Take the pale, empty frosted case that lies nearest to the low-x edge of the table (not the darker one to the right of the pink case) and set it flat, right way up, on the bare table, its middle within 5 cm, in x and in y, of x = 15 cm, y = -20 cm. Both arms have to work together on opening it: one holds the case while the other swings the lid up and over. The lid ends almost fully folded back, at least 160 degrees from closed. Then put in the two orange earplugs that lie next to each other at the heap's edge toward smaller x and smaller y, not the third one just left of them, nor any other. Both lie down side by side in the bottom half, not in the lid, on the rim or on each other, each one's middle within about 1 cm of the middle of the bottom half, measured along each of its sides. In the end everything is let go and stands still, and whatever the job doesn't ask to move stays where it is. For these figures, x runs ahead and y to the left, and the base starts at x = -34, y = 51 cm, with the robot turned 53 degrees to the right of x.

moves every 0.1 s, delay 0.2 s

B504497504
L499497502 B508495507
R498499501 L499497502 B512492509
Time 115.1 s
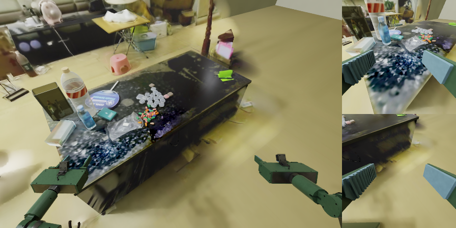C547 R597661331503562579600499497086e606650199 L397660334502536593600501498086e395644183 E500547

L499498501 B515490510
B516489510
B516489511
B516489511
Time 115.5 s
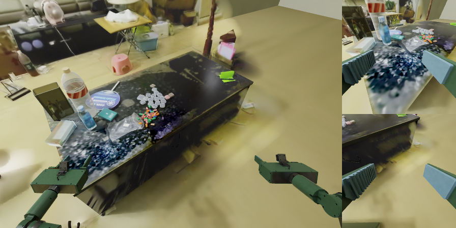C546 R607661342500562579600499500086e621650210 L407659339499536593600501501086e410644188 E500547

B515489511
B515489511
B515489511
B516489511
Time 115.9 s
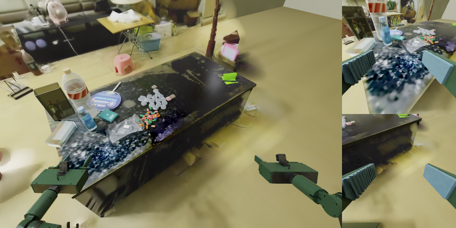C546 R602659336502562579600499498086e613649203 L402658336501536593600501499086e402642185 E500547

B516489511
B516489511
B516489511
B515490511
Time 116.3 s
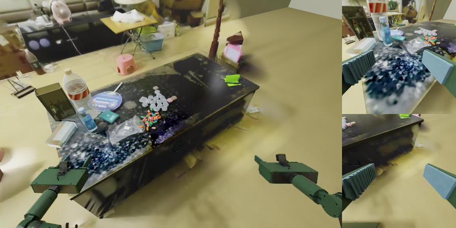C546 R603657337502562579600499498086e614646204 L403656338501536593600501499086e402640186 E500547

B515490511
B515490511
B516489511
B516489511
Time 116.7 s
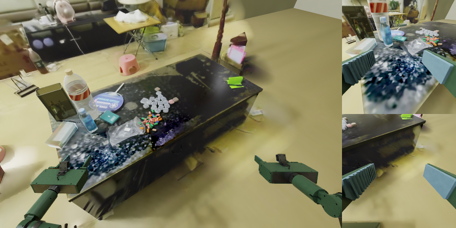C547 R602660338501562579600499499086e613649206 L402659338501536593600501499086e402643187 E500547

B516489511
B516489511
B516489511
B515489511
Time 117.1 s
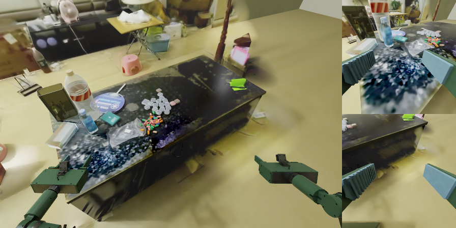C547 R604661339502562579600499497086e614650207 L404660341502536593600501498086e402644190 E500547

B515489511
B515489511
B516489511
B516489511
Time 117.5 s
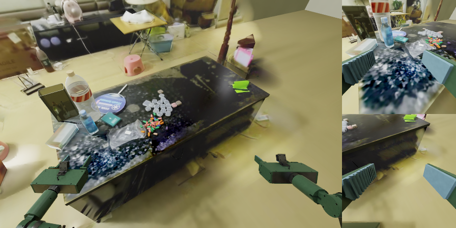C546 R603658335502562579600499498086e614647203 L403657336501536593600501499086e403641184 E500547

B516489511
B516489511
B515489511
B515489511
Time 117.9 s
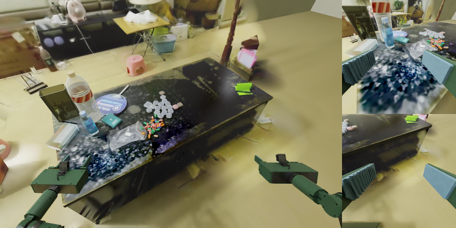C546 R601659335502562579600499498086e612648203 L401658337501536593600501499086e401642185 E500547

B515489511
B515489511
B516490511
B516490511
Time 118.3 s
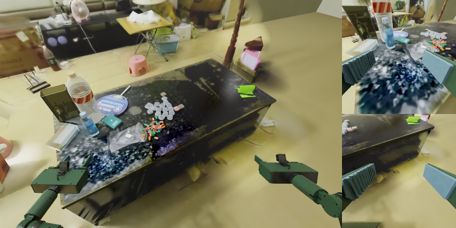C546 R603660334502562579600499498086e614650201 L403659334501536593600501499086e403644183 E500547

B516489511
B516489511
B515489511
B515489511
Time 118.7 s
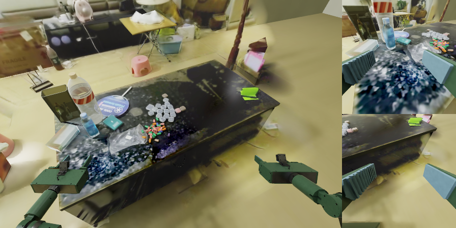C546 R599659337502562579600499498086e610648205 L399657338501536593600501499086e399642187 E500547

B515489511
B516489511
B516489511
B516489511
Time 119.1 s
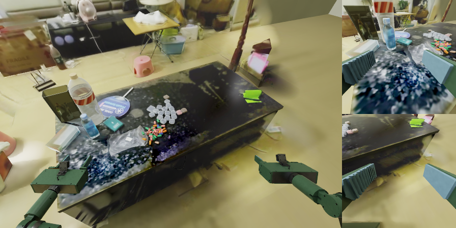C546 R603662336501562579600499499086e615651204 L403661335500536593600501499086e404645184 E500547

B515489511
B515489511
B515489511
B515489511
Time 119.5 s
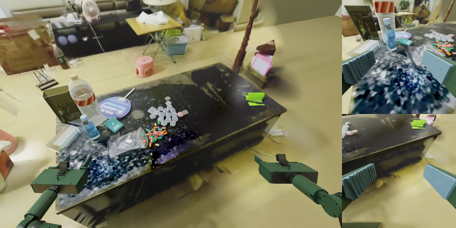C546 R604661337501562579600499499086e616650205 L404659337500536593600501499086e404644186 E500547

B516489511
B516489511
B516489511
B516489511
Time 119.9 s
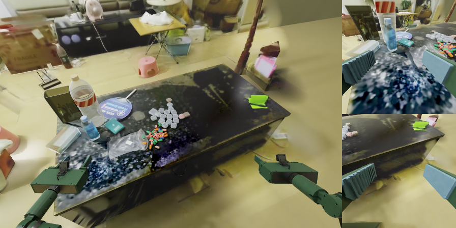C546 R599659338502562579600499498086e610648206 L399658339501536593600501499086e399642187 E500547

B515489511
B515489511
B515489511
B515489511
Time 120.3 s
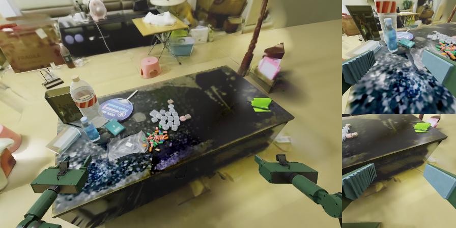C546 R605663338501562579600499500086e618653206 L405662336500536593600501500086e407647185 E500547

B516489511
B516489511
B516489511
B516489511
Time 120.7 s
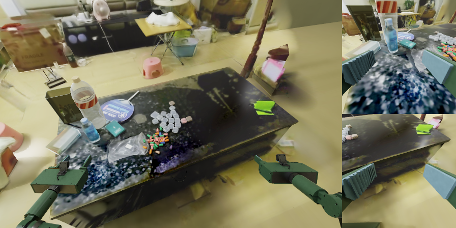C546 R603662337502562579600499499086e614651205 L403660337501536593600501499086e403645186 E500547

B515489511
B515490511
B515490511
B515490511
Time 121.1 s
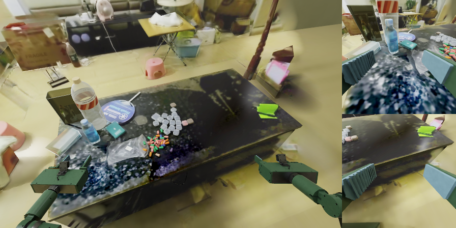C546 R602657338502562579600499498086e613646206 L402656339501536593600501499086e402640188 E500547

B515489511
B515489511
B516489511
B516489511
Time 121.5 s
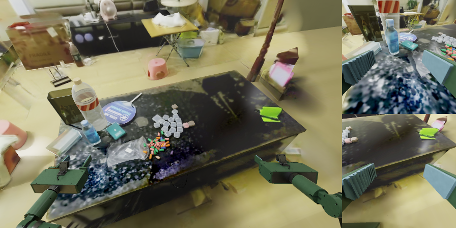C546 R602659336501562579600499499086e615648204 L402658335500536593600501500086e404642183 E500547

B516489511
B515489511
B515489511
B515489511
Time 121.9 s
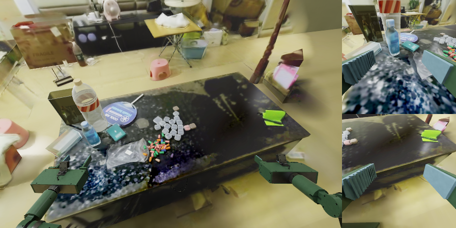C546 R602659338502562579600499498086e613648206 L401657339501536593600501499086e401642187 E500547

B515489511
B516489511
B516489511
B516489511
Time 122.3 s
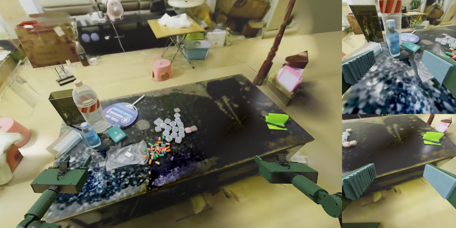C546 R600661339502562579600499498086e612650207 L400659339501536593600501499086e400644188 E500547

B515489511
B515489511
B515489511
B515489511
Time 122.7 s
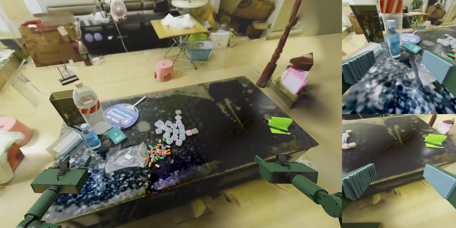C547 R603656338502562579600499498086e614645206 L403655339501536593600501499086e403639188 E500547

B515489511
B515489511
B515489511
B516489511
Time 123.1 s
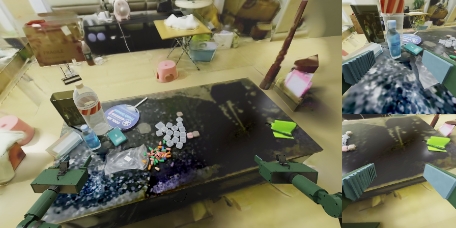C546 R603657340502562579600499499086e614646208 L402655341501536593600501499086e403640189 E500547

B516489511
B516489511
B515489511
B515489511
